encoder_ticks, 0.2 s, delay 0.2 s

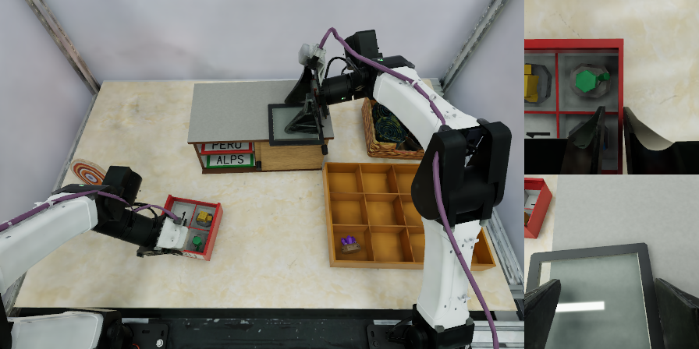R joints 13 128 114 -41 -68 -50, 472 -53 175, 2 96 -30, 100 -4 -7, 87. L joints -4 81 39 -51 45 98, 187 195 44, -10 -71 -70, -99 17 -3, 17. Camera -5 -5 709, 50 2 -87, 0 -100 -2
2191,3506,3348,1577,1273,1480,87,2005,2973,2491,1471,2560,3158,17

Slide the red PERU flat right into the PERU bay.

2191,3514,3429,1496,1286,1521,86,1992,2980,2474,1486,2560,3143,0
